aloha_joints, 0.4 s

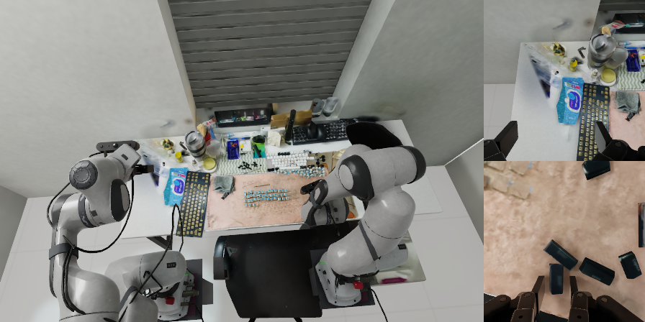R joints 5 18 5 -173 8 190 -18, 269 -325 15, 0 0 -100, 32 -95 0, 31. L joints 4 -64 5 -161 2 125 7, 349 410 458, 48 1 -88, -1 -100 -1, 88. Camera -110 40 1320, 47 -2 -88, -7 -100 -2
[0.078, -1.119, 0.088, -2.804, 0.034, 2.186, 0.114, 0.99, 0.080, 0.311, 0.087, -3.015, 0.144, 3.322, -0.316, 0.36]

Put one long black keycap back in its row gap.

[0.078, -1.119, 0.088, -2.804, 0.034, 2.186, 0.114, 0.99, 0.072, 0.349, 0.094, -3.003, 0.144, 3.347, -0.306, 0.36]
